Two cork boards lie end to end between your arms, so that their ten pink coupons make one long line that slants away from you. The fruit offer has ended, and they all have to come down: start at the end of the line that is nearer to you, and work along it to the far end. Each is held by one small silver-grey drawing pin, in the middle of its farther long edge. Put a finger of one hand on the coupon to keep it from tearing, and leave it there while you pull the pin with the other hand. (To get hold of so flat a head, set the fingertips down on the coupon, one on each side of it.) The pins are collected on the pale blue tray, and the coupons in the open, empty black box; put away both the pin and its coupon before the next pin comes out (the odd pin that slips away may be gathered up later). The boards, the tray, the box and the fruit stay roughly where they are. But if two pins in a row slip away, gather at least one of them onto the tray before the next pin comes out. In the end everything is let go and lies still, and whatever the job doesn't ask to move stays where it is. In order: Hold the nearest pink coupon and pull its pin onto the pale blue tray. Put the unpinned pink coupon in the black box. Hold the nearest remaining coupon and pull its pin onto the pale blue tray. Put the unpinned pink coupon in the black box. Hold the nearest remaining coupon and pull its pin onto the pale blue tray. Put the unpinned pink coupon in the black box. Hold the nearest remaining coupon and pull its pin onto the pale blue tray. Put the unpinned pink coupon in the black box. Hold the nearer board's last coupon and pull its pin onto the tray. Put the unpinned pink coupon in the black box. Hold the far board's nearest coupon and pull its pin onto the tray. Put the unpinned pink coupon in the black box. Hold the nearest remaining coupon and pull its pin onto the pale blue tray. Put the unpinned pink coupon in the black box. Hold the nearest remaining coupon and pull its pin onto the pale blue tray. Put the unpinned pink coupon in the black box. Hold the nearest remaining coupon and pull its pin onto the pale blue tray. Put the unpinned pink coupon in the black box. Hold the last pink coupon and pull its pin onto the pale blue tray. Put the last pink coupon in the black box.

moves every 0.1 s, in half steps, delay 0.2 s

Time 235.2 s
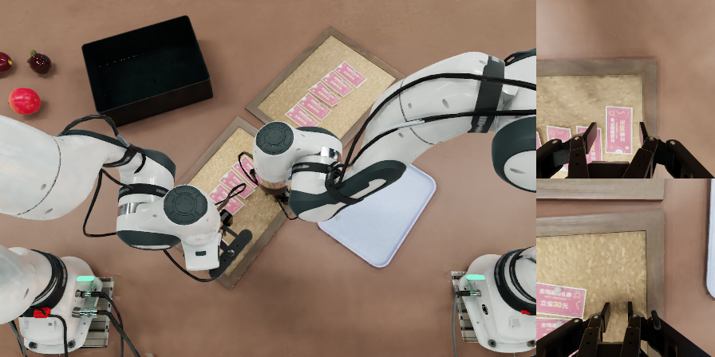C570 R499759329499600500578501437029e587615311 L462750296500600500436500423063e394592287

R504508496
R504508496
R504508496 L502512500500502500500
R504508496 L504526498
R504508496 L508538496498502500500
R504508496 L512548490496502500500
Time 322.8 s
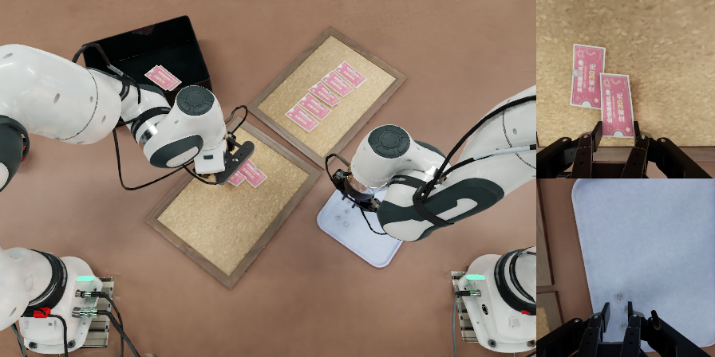C570 R546751325499600499573501431029e610594293 L463752351500600502437501423047e400599302

R380486544500506496500 L390384624
R376504542498506496500 L386406628
R374512544498506494500 L392424628494502498490
R376516552500506494500 L398446628492502496490
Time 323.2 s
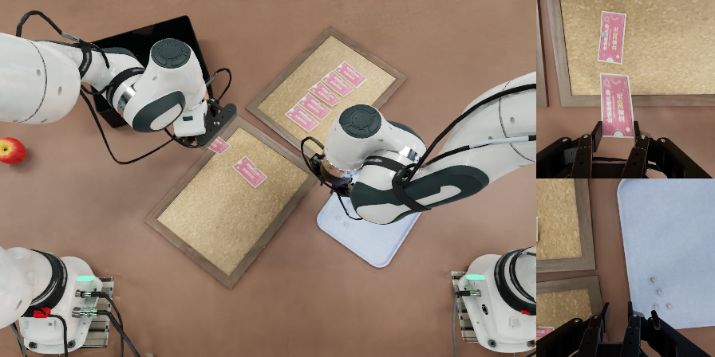C570 R532744331497600500572502431029e608596294 L451737369499600503437502422047e392595300

R378516558502506494500 L402462632492502496490
R378514562502506492500 L404480636492502496490
R380512562504506492500 L408494642492502496490
R380512564504506492500 L410510646492502496490
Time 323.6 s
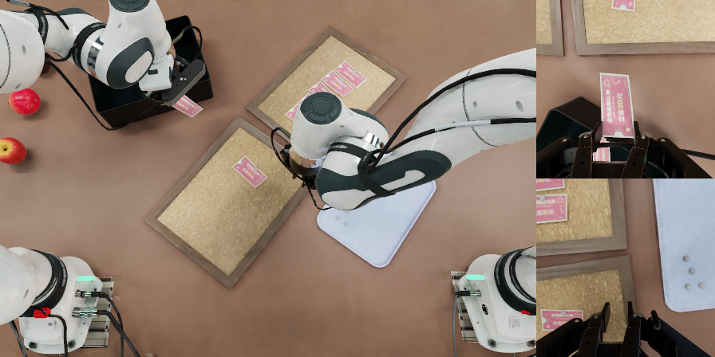C570 R513744337497600498571501429029e599602302 L431728394499600504437502422047e386595304

R380514564506506492500 L414518648492502494490
R394524560506506492500 L424556634492502494490
R408532556506506492500 L434592622492504494490
R436536546506506492500 L460622584492504492490
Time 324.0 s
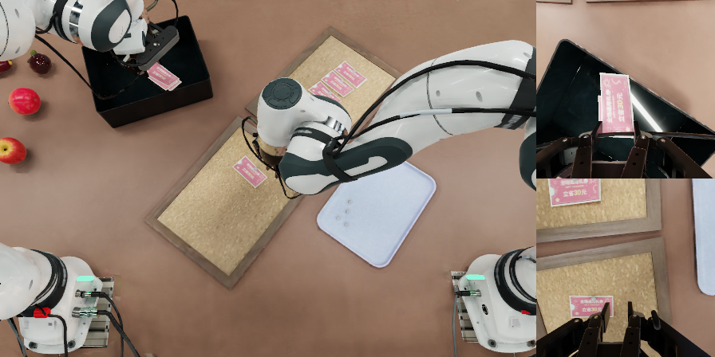C570 R496744343496600497570500428029e590610307 L415729416497600504438502422047e386602316

R456536540506506492500 L484638556492504492490
R478526532508504492500 L502612534494502490490
R490514528508504492500 L512580520496502490490
R496506524510504490500 L514538512498502490490
